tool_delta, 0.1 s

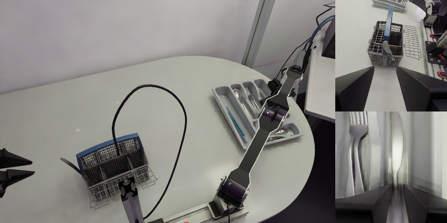R 498 849 785, 1 96 26, 96 -8 26, 19. L -395 619 332, 62 69 38, 53 -1 -85, 39. Camera 867, 0 75 66, 100 0 0

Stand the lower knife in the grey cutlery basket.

R499499503500500500492 L500500500500500500501
